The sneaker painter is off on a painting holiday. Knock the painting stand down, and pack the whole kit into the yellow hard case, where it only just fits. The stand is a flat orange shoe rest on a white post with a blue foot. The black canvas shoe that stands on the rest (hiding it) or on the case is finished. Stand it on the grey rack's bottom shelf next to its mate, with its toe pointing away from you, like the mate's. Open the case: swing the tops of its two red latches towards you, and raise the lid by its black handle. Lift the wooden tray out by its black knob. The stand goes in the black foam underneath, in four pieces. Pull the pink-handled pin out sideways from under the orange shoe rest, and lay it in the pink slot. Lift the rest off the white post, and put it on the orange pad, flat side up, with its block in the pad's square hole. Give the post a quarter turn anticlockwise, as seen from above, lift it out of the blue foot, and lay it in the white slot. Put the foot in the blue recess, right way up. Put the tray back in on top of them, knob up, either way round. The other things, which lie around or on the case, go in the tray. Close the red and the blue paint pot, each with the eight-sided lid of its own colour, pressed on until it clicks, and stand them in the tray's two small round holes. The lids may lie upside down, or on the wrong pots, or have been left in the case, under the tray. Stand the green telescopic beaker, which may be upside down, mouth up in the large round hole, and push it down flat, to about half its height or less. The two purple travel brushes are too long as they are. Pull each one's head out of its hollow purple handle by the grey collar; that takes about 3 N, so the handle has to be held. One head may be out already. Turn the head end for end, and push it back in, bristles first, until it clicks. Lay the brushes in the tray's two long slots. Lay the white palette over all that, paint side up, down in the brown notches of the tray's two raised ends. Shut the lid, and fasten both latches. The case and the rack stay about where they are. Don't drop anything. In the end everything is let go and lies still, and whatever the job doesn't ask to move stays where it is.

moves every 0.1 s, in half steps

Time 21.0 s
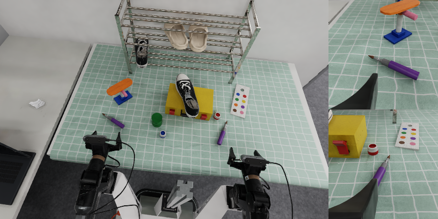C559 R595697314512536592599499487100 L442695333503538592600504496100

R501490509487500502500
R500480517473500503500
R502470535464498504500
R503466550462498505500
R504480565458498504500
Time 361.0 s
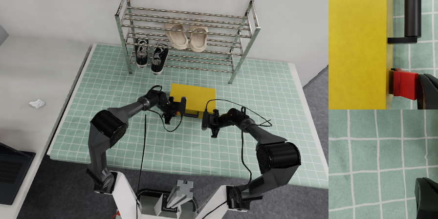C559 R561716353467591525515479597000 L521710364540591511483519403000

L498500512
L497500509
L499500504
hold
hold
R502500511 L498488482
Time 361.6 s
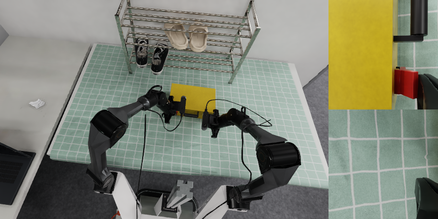C559 R561716353467591525515479597000 L521710365539591513484521404000

R504498525 L497476467
R504490529 L478462454498492499540
R504484531 L463450444497486501540
R503486520 L468456446496488501540
R505488523 L467462456497486501529
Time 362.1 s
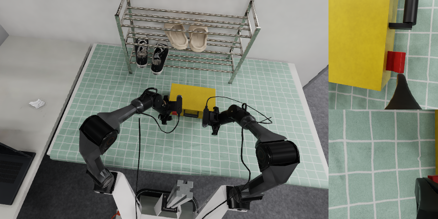C559 R561714355466591523514481597000 L515703362538590519494524403049

R506490524 L464472459496488501516
R508490526 L463478461493486502506
R507490528 L468480465493488502500
R507490528505502498500 L473484469493492502500
R508490531505502498500 L475488470495494502500
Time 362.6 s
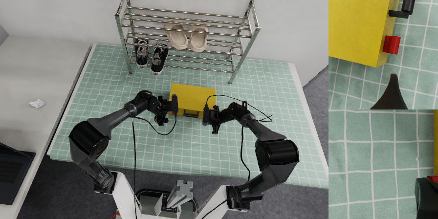C559 R561713356465591521513483598000 L510698359537590523503524403060

R508492531507504498500 L479490471495496502500
R507492532507504498500 L480492472493494502500
R509494533508504496500 L480492472493496502500
R509492535508504496500 L480492472493496502500
R509494535508504496500 L482492472495496502500
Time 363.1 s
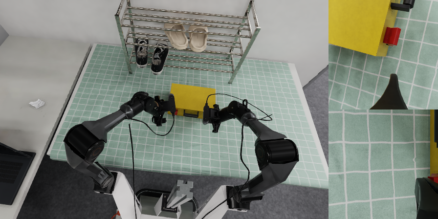C559 R561712357465591521513483598000 L507696358536590525508524403060

R510496531508504496500 L488496474495498502500
R510498527507504498500 L492498476495500502500
R508500524507504498500 L495500477495504502500
R510500525508504496500 L495500477495504502500
R508500524505504498500 L495500477495504502500
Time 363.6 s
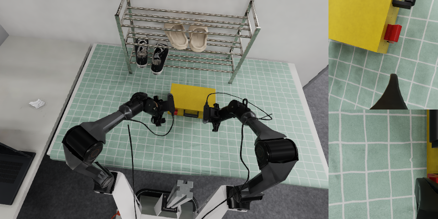C559 R561712358465591521514482597000 L506696357535590526510524403060

R507500522505504498500 L495500477495504502500
R507500517505502498500 L498500482495504502500
R506500508 L498500487
R503500503 L501500492
R503500503 L503500497
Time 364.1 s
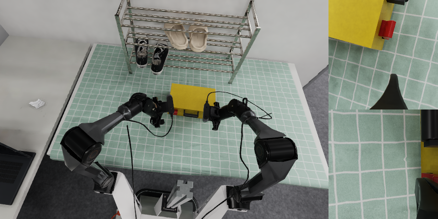C559 R562712360466591523515481597000 L505696355534591523509522403060

R503500503
R503500503
R501500503
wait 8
R497488486
R494476470
R509458450500508500540
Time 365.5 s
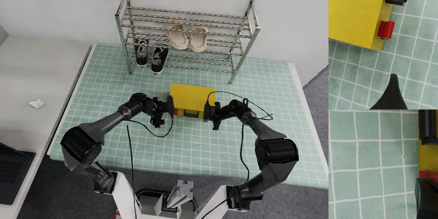C559 R563710360468591526516478596005 L505696355534591523509522403060

R524444432497516501540
R542440426495524502540
R554444426492530504529
R546464425488526504515
R535476427483520505505
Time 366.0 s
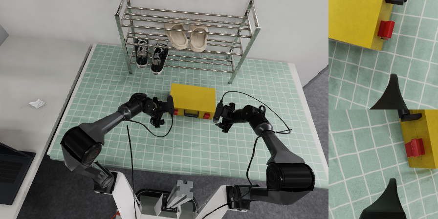C559 R574697353475589538535471589059 L505696355534591523509522403060

R513492441483510505500
R499502451483502505500
R490510458483496505500
R487510459483496505500
R484510460483494505500
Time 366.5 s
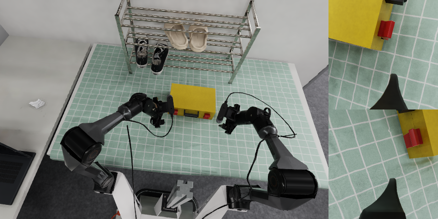C559 R577696351477589539539472588059 L505696355534591523509522403060

R484510460483494505500
R487508466486494503500
R490506475490496503500
R492502487
R493500495
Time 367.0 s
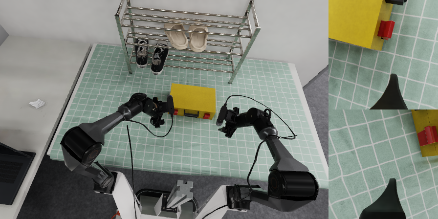C559 R576697346475591532537479590059 L505696355534591523509522403060

R496500499
hold
hold
hold
hold
